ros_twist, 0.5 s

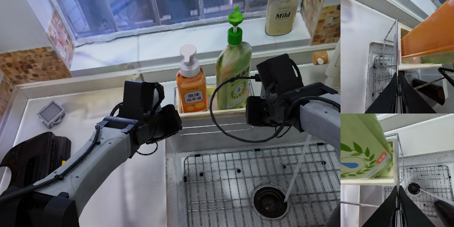R 438 -125 135, 52 18 -83, -2 -97 -23, 7. L 438 81 139, 54 -40 -74, 1 -88 48, 7. Camera -3 6 772, 59 11 -80, -2 -99 -16

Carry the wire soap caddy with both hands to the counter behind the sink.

right_twist: {linear: {x: 0.124, y: 0.001, z: 0.016}, angular: {x: -0.01, y: -0.04, z: -0.01}}
right_gripper: {position: 0.000}
left_twist: {linear: {x: 0.124, y: -0.002, z: 0.013}, angular: {x: -0.01, y: -0.03, z: -0.01}}
left_gripper: {position: 0.000}
